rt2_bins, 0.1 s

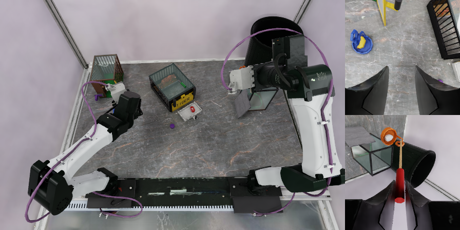R 297 -263 404, 67 25 -70, 69 15 71, 13. L 305 211 182, 82 16 -56, 30 -94 18, 38. Camera -176 1 949, 50 4 -86, 0 -100 -4

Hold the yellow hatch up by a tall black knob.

0 129 124 128 128 128 126 255 129 121 128 129 129 126 141
